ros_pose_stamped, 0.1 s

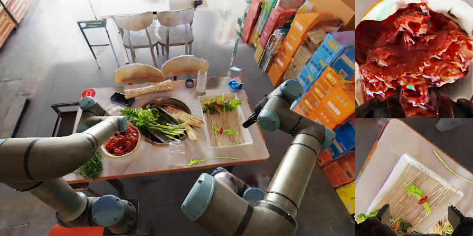R 367 -355 259, 20 16 -97, -61 79 0, 87. L 449 355 55, -3 -26 -97, 11 96 -26, 48. Camera -142 2 1067, 56 0 -83, -4 -100 -3
right_pose: {position: {x: 0.3674, y: -0.3546, z: 0.2595}, orientation: {x: -0.322, y: 0.938, z: 0.044, w: 0.124}}
right_gripper: {position: 0.0870}
left_pose: {position: {x: 0.4485, y: 0.3552, z: 0.0546}, orientation: {x: -0.054, y: -0.990, z: 0.130, w: 0.006}}
left_gripper: {position: 0.0476}

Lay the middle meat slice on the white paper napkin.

right_pose: {position: {x: 0.3674, y: -0.3546, z: 0.2595}, orientation: {x: -0.321, y: 0.938, z: 0.044, w: 0.125}}
right_gripper: {position: 0.0872}
left_pose: {position: {x: 0.4475, y: 0.3550, z: 0.0530}, orientation: {x: -0.055, y: -0.990, z: 0.130, w: 0.009}}
left_gripper: {position: 0.0071}
